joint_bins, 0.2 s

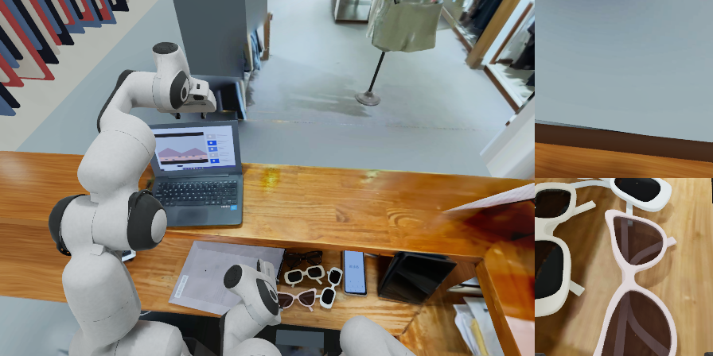R joints -39 -45 111 -150 37 132 159, 213 -47 68, 9 -48 -87, -98 -19 1, 78. L joints 0 20 -1 -76 2 107 38, 702 305 466, 21 3 -98, 10 -99 -1, 78. Camera -68 -27 1091, 62 4 -78, 7 -100 0

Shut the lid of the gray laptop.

129 126 128 128 130 127 127 255 128 127 128 127 128 128 128 255
